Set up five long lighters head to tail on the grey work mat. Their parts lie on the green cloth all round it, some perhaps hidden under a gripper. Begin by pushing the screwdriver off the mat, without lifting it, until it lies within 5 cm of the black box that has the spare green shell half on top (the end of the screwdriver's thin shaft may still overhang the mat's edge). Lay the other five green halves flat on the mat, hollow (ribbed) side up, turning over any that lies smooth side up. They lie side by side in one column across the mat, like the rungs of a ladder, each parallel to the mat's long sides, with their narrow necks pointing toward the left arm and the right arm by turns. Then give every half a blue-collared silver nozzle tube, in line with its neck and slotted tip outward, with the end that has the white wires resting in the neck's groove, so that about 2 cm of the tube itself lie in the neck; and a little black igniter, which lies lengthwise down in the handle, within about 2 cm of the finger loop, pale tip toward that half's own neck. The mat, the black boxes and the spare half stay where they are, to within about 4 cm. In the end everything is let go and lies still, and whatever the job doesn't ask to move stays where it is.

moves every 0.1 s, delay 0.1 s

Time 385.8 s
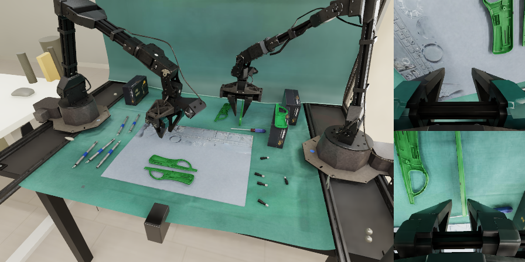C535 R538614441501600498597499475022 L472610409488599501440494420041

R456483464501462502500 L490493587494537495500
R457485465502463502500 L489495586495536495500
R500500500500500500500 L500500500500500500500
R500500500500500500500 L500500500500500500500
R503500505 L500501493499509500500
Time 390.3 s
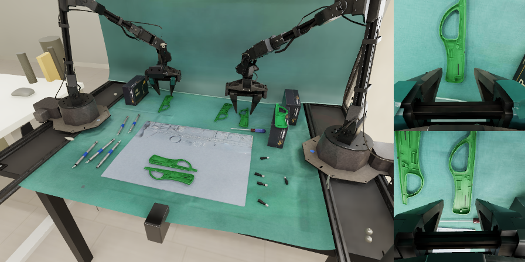C535 R545613447499600500599501484049 L462615488500600500401500511049

R506521503
R503523503
R503521501
R502513501
R501505501
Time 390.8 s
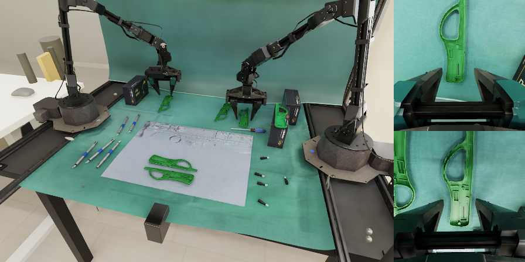C535 R546621447500600499598499481049 L462615488500600500401500511049

hold
R502501501
hold
hold
hold
hold
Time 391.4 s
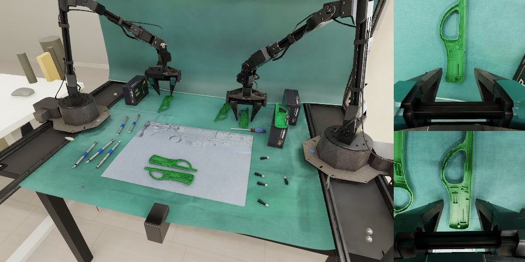C535 R546622447500600499598499481049 L462615488500600500401500511049

hold
hold
R499500500500500500472
R499500500500500500472
R500500500500500500484
R500500500500500500491
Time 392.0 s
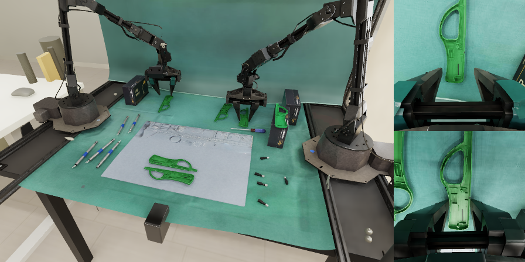C535 R546622447500600499598499481031 L462615488500600500401500511049

R500500500500500500491
R500500499500500500491
R499491501501500501490
R498482502
R491473495502496502490
R483467490502491502490
R464466475502477502490
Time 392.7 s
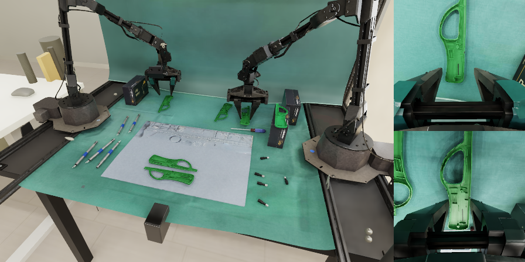C535 R547618446501600498598499482031 L462615488500600500401500511049

R450469462502465502490
R441475452501456502490
R438479450501453502490
R438485448501453501490
R439490447500453501490
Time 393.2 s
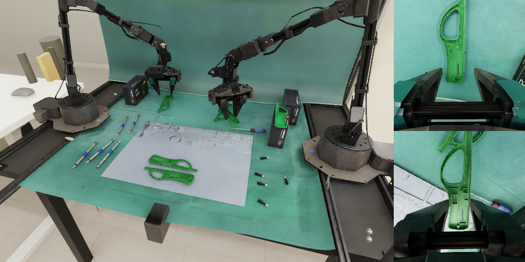C535 R526609429501600499592499539031 L462615488500600500401500511049

R439492447500454501490
R439494448500456501490
R441495449500461502490
R443497450500464502490
R452497458500473502490
